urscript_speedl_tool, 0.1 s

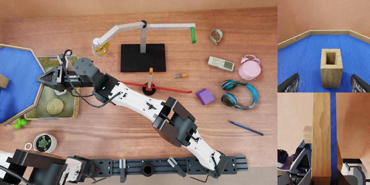R -335 618 250, -100 0 -3, 0 100 0, 18. L -476 575 206, 13 25 96, 99 6 -15, 59. Camera 895, -1 95 32, 100 1 0

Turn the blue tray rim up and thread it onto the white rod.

speedl(in_tool([-0.006, 0.000, 0.000, 0.00, 0.00, 0.00]), a=5) # right
rq_move(254) # right
speedl(in_tool([-0.005, -0.001, 0.035, 0.00, 0.00, 0.00]), a=5) # left
rq_move(92) # left
